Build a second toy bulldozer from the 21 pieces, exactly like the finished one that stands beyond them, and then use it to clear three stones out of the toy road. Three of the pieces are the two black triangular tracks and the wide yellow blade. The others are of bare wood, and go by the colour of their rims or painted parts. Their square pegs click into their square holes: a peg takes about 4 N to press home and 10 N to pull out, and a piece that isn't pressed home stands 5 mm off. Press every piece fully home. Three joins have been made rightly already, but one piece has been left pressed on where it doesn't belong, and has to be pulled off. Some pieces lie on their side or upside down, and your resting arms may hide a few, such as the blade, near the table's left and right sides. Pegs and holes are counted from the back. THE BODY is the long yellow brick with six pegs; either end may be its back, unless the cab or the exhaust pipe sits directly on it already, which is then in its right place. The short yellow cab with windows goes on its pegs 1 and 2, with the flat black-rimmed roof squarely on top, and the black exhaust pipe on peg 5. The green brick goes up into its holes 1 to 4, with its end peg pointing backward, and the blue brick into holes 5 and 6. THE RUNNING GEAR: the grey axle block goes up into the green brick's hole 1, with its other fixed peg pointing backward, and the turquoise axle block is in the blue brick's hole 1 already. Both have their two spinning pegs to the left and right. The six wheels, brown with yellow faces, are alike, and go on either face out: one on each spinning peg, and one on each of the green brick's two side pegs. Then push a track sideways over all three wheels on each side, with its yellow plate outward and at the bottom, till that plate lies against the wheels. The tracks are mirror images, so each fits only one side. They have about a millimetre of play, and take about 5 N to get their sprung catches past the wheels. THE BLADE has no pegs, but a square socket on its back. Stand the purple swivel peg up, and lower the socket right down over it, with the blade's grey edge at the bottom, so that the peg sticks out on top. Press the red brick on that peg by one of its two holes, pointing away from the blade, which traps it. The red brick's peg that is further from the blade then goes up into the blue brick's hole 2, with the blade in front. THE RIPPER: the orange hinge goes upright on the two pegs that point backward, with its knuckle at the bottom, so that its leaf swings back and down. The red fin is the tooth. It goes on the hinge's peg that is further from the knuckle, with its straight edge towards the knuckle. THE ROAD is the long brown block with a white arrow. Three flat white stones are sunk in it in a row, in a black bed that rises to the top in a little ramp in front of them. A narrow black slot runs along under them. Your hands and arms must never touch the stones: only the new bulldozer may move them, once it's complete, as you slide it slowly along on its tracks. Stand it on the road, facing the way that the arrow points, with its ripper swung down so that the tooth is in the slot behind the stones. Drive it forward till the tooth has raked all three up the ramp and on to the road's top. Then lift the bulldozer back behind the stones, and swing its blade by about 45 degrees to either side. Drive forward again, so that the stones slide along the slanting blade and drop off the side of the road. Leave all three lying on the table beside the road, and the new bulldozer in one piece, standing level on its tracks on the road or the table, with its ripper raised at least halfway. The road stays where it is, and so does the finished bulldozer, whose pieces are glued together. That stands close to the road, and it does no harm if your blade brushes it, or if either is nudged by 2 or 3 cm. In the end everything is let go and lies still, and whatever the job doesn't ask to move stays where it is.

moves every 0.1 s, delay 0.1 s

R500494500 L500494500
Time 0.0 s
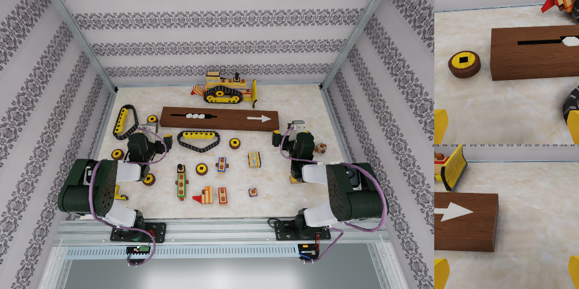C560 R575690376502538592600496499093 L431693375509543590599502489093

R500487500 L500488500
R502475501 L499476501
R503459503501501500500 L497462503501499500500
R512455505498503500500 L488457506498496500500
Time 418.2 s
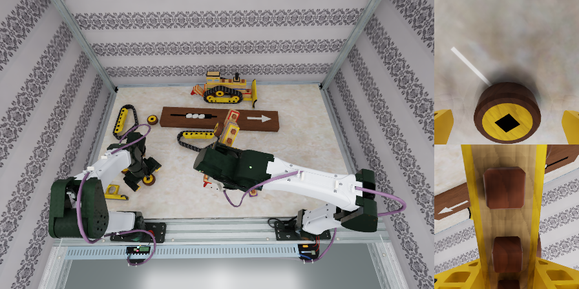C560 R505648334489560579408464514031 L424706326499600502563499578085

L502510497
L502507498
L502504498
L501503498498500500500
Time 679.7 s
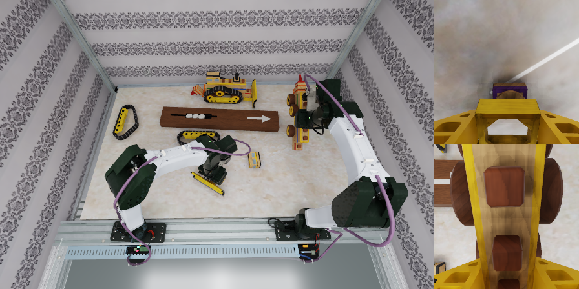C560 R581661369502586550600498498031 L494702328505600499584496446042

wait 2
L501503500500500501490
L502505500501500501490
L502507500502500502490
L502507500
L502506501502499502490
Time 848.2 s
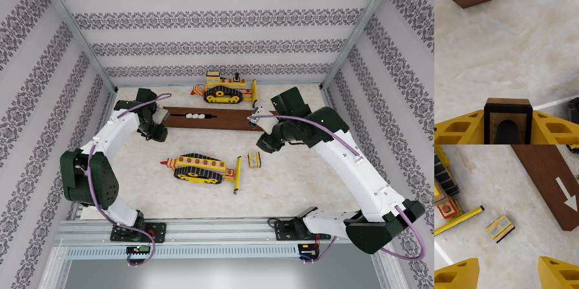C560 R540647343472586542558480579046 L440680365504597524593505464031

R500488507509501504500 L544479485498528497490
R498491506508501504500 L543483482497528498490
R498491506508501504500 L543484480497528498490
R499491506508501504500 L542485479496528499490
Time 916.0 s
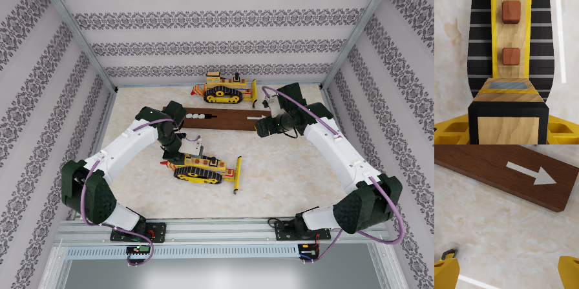C560 R548661364482587547593500536077 L468677338525597498487501401031

L498500492497499501490
L498500492497499501490
L498500493497499502490
L498500493497499502490
L497500493497499502490
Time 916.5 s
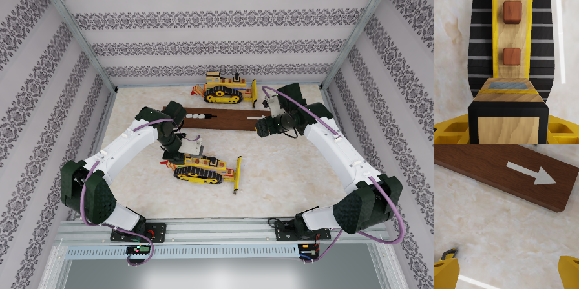C560 R548661364482587547593500536077 L468677338525597498488501401031

L497500493497499502490
L497500493497499501490
L497500493497500502490
L497500493497500502490
L497500493497500501490
L497500493497500501490
L497500493497500502490
L498500492497500502490
L498500493497500502490
L497500493497500501490
L497500493497500501490
L497500493497500502490
L498500493497500502490
L498500493497500501490
L497500493497500501490
L497500493497500502490
L498500493497500502490
L498500493497500501490
L497500493497500501490
L497500493497500501490
L498500493497500502490
L498500492497500502490
L497500491497501502490
L496499490497501502490
L496499489497501502490
L496498488496501502490
L496498489496501502490
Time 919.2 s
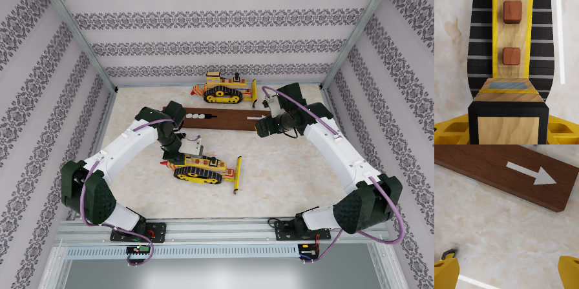C560 R548661364482587547593500536077 L468677338525597497488500401031

L497497491497501502490
L497497491497501502490
L497497491497501502490
L497497491497501502490
L497497491497501502490
L497497491497501502490
L498497492
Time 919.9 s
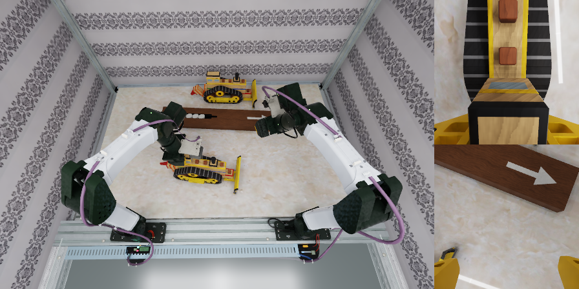C560 R548661364482587547593500536077 L468677337524597496488499401031

L498497494
L498497495
L498497496
L498497496
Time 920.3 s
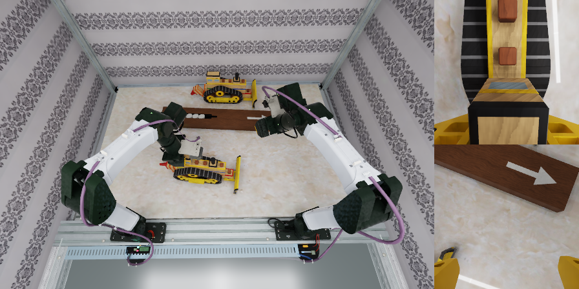C560 R548661364482587547593500536077 L468677336524597495489498401031

L498497496
L499497496
L499497496
L499497496
L498497496
L499497496
L499497497
L499497498
L499497498
L499497498
L499497498
L499497498
L499497498
L499497499
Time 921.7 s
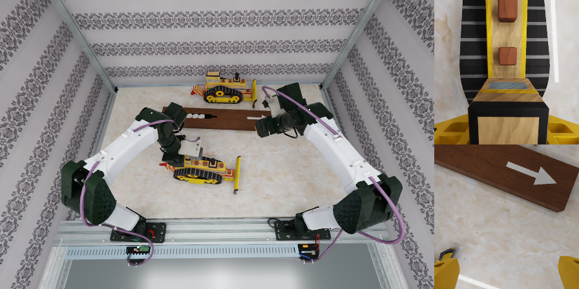C560 R548661364482587547593500536077 L468677335523597494489497401031

L499498500
L499498502
L500498502
L500498502
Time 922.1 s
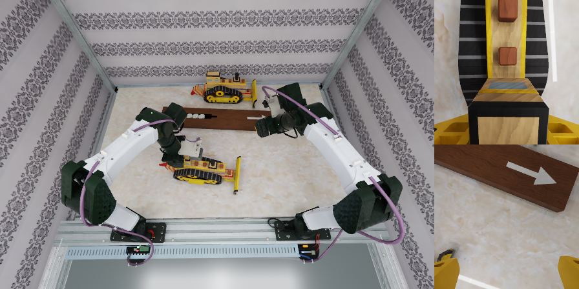C560 R548661364482587547593500536077 L468677335523597493488496401031

L498505500500501501490
L496511499499501503490
L495515497498501503490
L493518496497501505490
L492521495496501506490
L491522495495501507490
L489524494494501508490
L487526492494501509490
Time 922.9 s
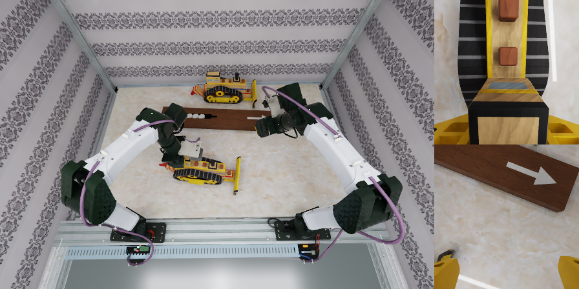C560 R548661364482587547593500536077 L468677335523597493489496401031

L486529491493501510490
L486529490492501510490
L485527488491501510490
L485526488491501510490
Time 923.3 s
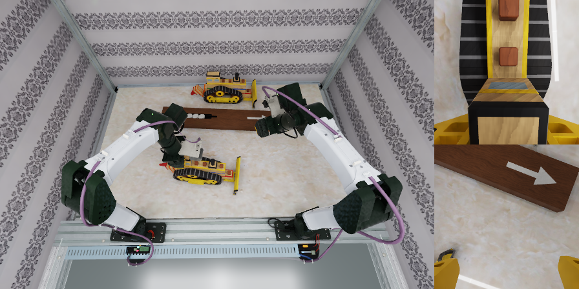C560 R548661364482587547593500536077 L468678335523597495489497401031

L486526488491501510490
L486526488491501510490
L486526487491501510490
L486526487491501509490
L486526487491501509490
L486526487491501510490
L485526487490501510490
L485525487490501510490
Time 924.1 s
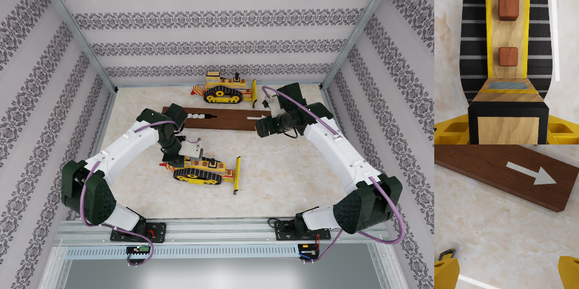C560 R548661364482587547593500536077 L468678336522597495489498401031

L486525487490501509490
L486525487490501509490
L485526487493501508490
L485527487495501507490
L484529485494501509490
L482528483492500510490
L481528482490501511490
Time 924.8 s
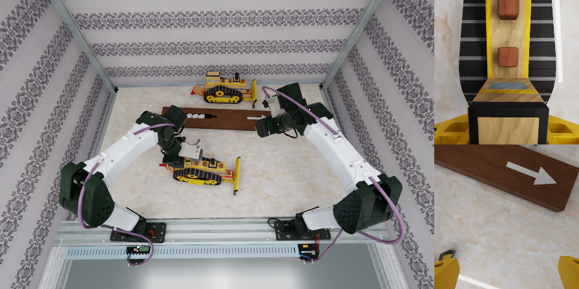C560 R548661364482587547593500536077 L468680336523597497489500401031

L480530481488501512490
L480530481488501513490
L480530481488501513490
L480530481488501513490
L480530481488501513490
L480530481488501513490
L480530481488501513490
L480530481488501513490
L480530481488501513490
L480530481488501513490
L480530481488501513490
L480530481488501513490
L480530481488501513490
L480530481488501513490
L486521487492501509490
L492513493495500506490
L496506497497500503490
L499500500500501501490
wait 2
L499501500500501501514
L499501500500501501514
L499501500500501501512
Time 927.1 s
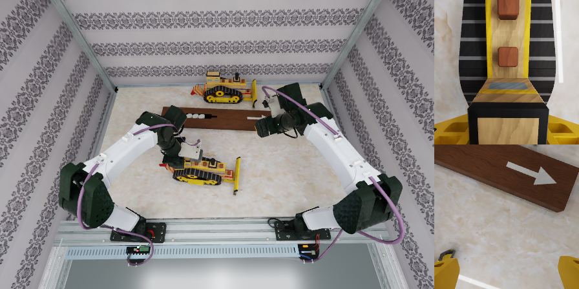C560 R548661364482587547593500536077 L467680335523597496488499401037

L501501505
L501501506
L501501506
L501501506
L501501506
L499493506
L497486506
L495470507504499499500
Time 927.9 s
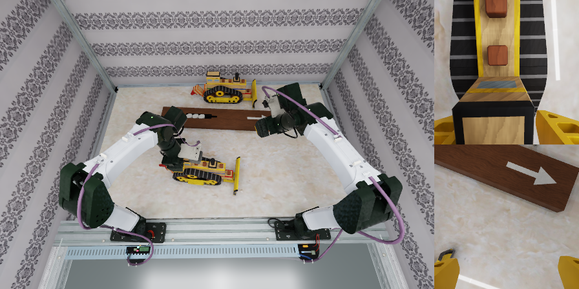C560 R548661364482587547593500536077 L467679334522597495487498401044

L493458509506498497500
L492447509512496493500
L490440510517494489500
L490437508521493487500
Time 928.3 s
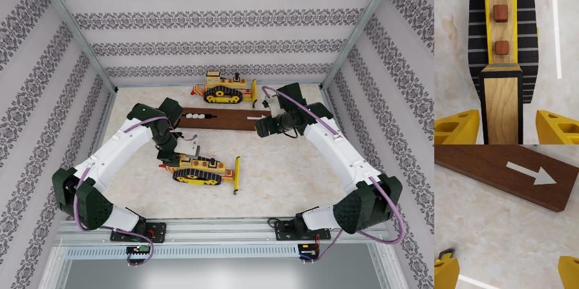C560 R548661364482587547593500536077 L465667334523597499488502401044

L492436507523493486500
L494445506520489486500
L495452507516485485500
L497468510509480486500
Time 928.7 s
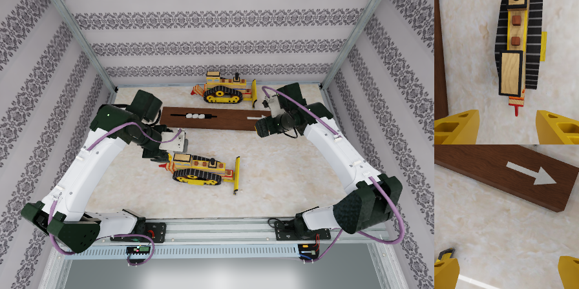C560 R548661364482587547593500536077 L460648332532592521497524403044

L500480514503477487500
L502489516499475487522
L502491517497473487522
L502491518497472487511
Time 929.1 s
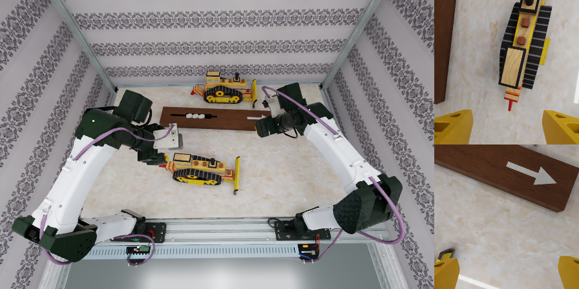C560 R548661364482587547593500536077 L458646331533591524517519403065

L502492517497472487500
L502492517497472487500
L501493518498472487500
L501493518498472488500
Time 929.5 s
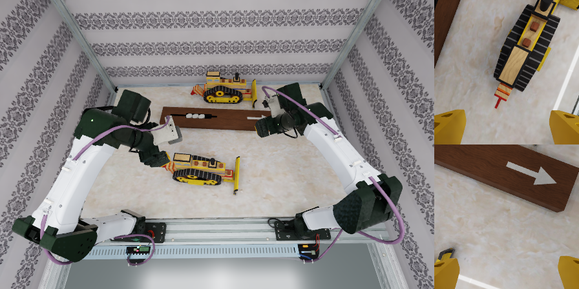C560 R548661364482587547593500536077 L457646331532592524541510409065

L501494517498472488500
L500494517498472488500
L499495518498471488500
L498495518498471488500
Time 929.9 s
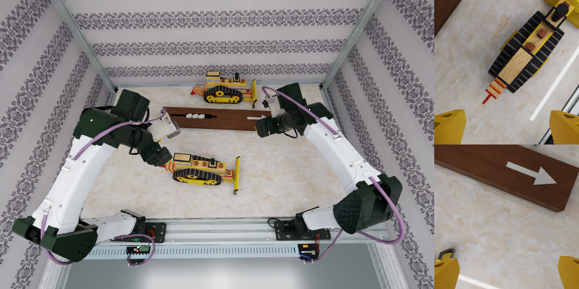C560 R548661364482587547593500536077 L456646332532592525561500421065

L498496517498471488500
L498497517498471488500
L499497516498471489500
L499496517498471489500
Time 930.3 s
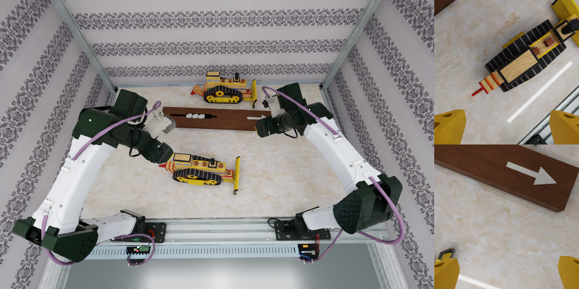C560 R548661364482587547593500536077 L454646332531592525578490439065

L498496518499471489500
L497497518499471489500
L496497518499471489500
L496497518499471489500
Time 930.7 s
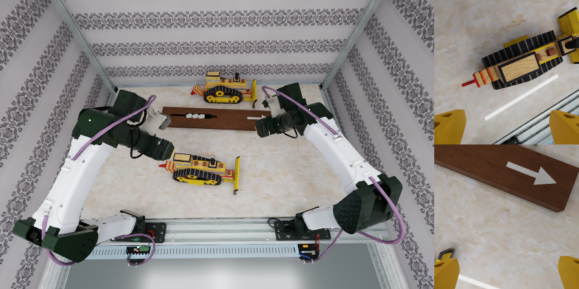C560 R548661364482587547593500536077 L453647332531592525588482457065

L497496518499471489500
L497496518499471490500
L497497518500471490500
L496497518500471490500
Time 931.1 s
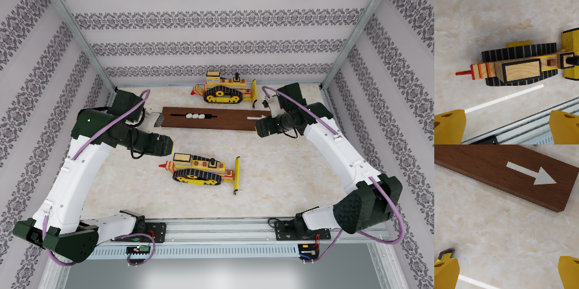C560 R548661364482587547593500536077 L452647332531592525595474481065

L495498518500470490500
L495497519500470490500
L495497520500470490500
L496496520503477492500
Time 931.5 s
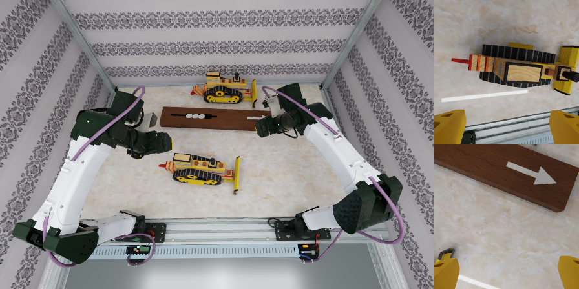C560 R548661364482587547593500536077 L451648331530592525594467510065

L497496520505484495500
L498496519507490496500
L498495519508493497500
L499495519508494497500
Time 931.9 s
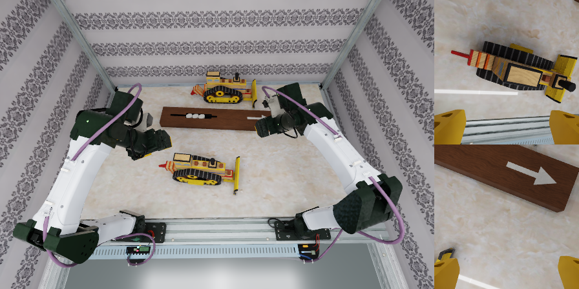C560 R548661364482587547593500536077 L451648331530592525592465519065

L499495519508494498500
L499495519509495498500
L499495519509495498500
L499495519509495498500
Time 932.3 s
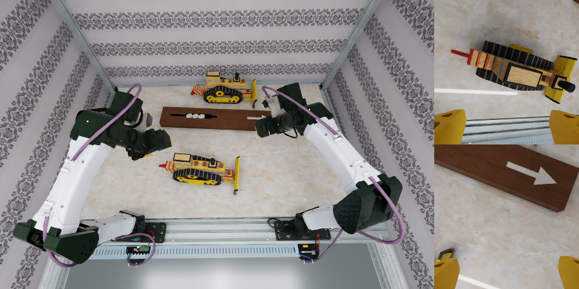C560 R548661364482587547593500536077 L451648331530592525591465520065

L499495519509495498500
L499495519509496498500
L499495519509496498500
L499495519509496498500
L499495519509496498500
L499495519509496498500
L499495519509496498500
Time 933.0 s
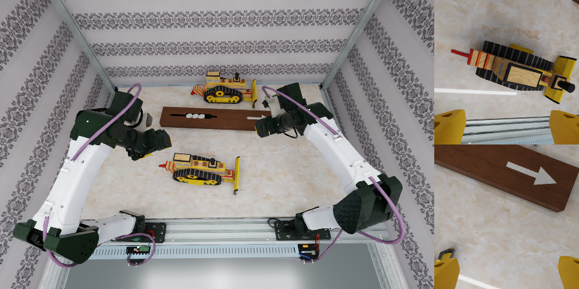C560 R548661364482587547593500536077 L450648331530592525591465521065

L500494519509496498500
L501494519509497498500
L502494517508498498500
L502495516507499498500
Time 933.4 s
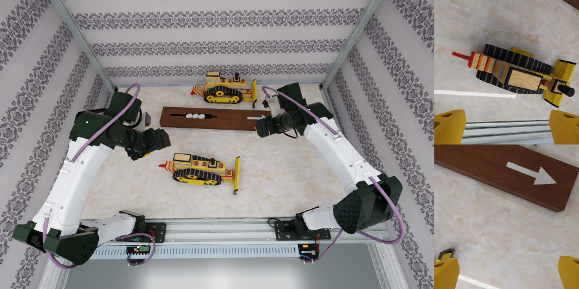C560 R548661364482587547593500536077 L450649332530592527591464522065

L502495515507499498500
L503495514507499498500
L503495514507499498500
L503494514507499498500
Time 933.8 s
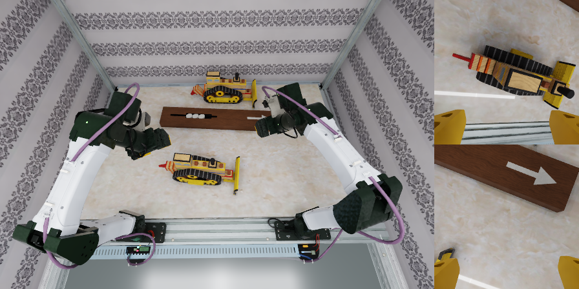C560 R548661364482587547593500536077 L450649333529592527590464523065

L503494514507500498500
L502495514504493496500
L500495514502486494500
L499496514500480493500
L499497514499477492500
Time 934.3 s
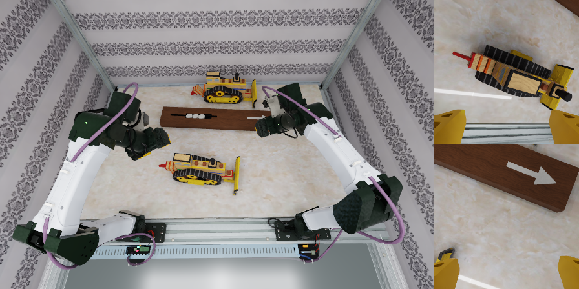C560 R548661364482587547593500536077 L449649333529591528587462532065

L499497513499476492500
L498497513499475491500
L498498514499475491500
L497498514499474492500
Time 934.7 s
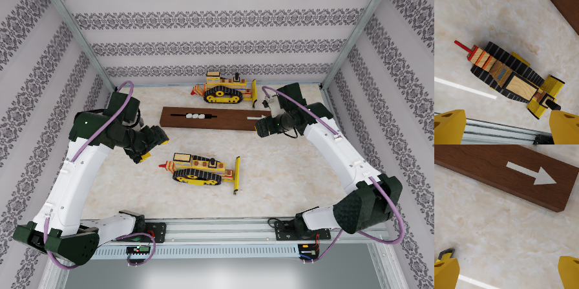C560 R548661364482587547593500536077 L448649333528592528574461554065

L499504516497475493500
L500510516495476494500
L501518517492477496500
L501525518489478497500
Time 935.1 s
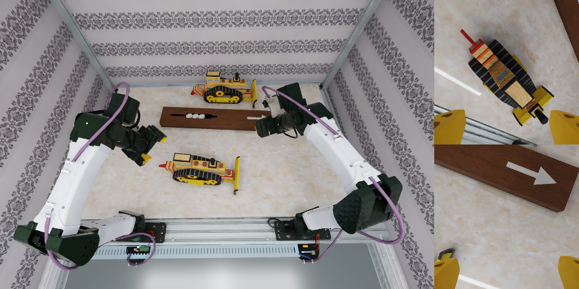C560 R548661364482587547593500536077 L447651332527592527560462570065

L502530519487479499500
L502532518487479499500
L502532516488479500500
L503531513488479501500
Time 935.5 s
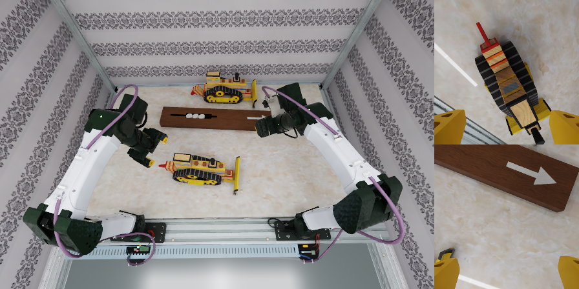C560 R548661364482587547593500536077 L447660333523596516544475586065

L502532512488480502500
L502533510487480503500
L502535508488481504500
L503534507490483504500
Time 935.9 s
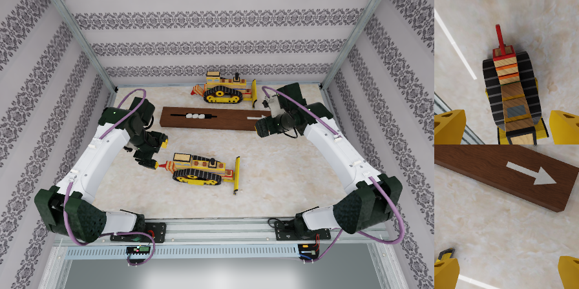C560 R548661364482587547593500536077 L446670334519598504523492597065

L504529506493487503500
L505525507496491502500
L505522508499495502500
L506520508
